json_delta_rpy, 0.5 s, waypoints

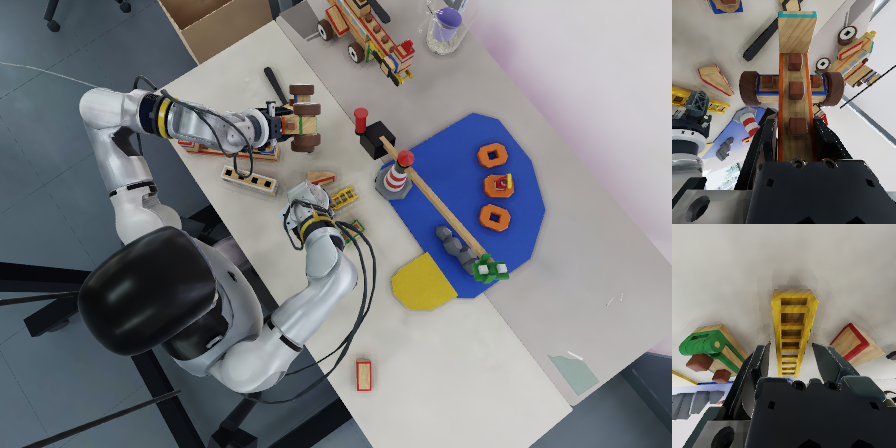R 291 43 22, 28 -4 -96, 19 98 2, 47. L 316 192 187, 69 2 -72, 54 65 54, 31. Camera 177 -135 900, 11 15 -98, 78 -63 0

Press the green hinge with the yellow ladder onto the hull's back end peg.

{"right": {"position": {"x": -0.5, "y": -0.2, "z": -4.2}, "rotation": {"roll": -0.1, "pitch": 0.4, "yaw": 0.2}}, "left": {"position": {"x": -0.1, "y": 0.0, "z": 0.1}, "rotation": {"roll": 0.0, "pitch": 0.0, "yaw": 0.1}, "grip": 0.00}}
